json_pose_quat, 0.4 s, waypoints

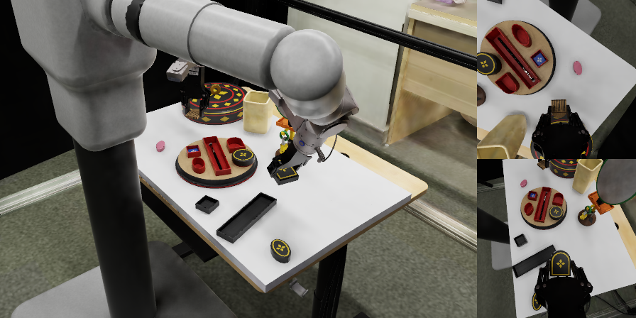R 313 -242 121, 12 52 -85, 97 -23 0, 52. L 346 183 85, -15 -8 -99, -54 84 1, 37. Camera -359 -932 783, 51 66 -55, 79 -61 0
{"right": {"position": [0.313, -0.242, 0.121], "rotation": [0.173, -0.753, -0.597, -0.216], "gripper": 0.052}, "left": {"position": [0.346, 0.183, 0.085], "rotation": [0.084, 0.281, -0.956, 0.017], "gripper": 0.037}}

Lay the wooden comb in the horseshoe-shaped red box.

{"right": {"gripper": 0.011}, "left": {"position": [0.366, 0.078, 0.088], "rotation": [0.078, 0.429, -0.899, 0.034], "gripper": 0.000}}
